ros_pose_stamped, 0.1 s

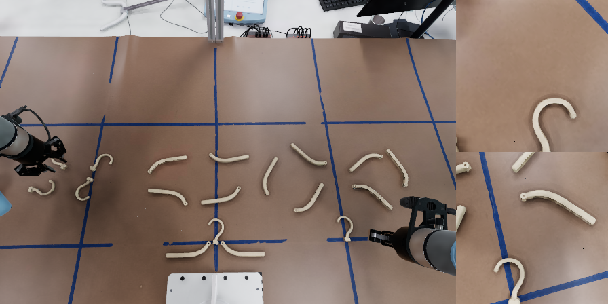R 200 -441 107, 15 -5 -99, -26 -97 1, 31. L 449 489 40, 1 0 -100, 73 -68 0, 40. Camera 190 -22 798, 36 -3 -93, -3 -100 2
right_pose: {position: {x: 0.2003, y: -0.4414, z: 0.1065}, orientation: {x: 0.988, y: -0.131, z: 0.076, w: 0.013}}
right_gripper: {position: 0.0313}
left_pose: {position: {x: 0.4487, y: 0.4886, z: 0.0399}, orientation: {x: 0.918, y: 0.398, z: 0.003, w: 0.001}}
left_gripper: {position: 0.0395}

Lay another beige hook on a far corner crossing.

right_pose: {position: {x: 0.2004, y: -0.4413, z: 0.1065}, orientation: {x: 0.988, y: -0.131, z: 0.076, w: 0.013}}
right_gripper: {position: 0.0310}
left_pose: {position: {x: 0.4488, y: 0.4866, z: 0.0371}, orientation: {x: 0.917, y: 0.398, z: -0.002, w: -0.002}}
left_gripper: {position: 0.0391}
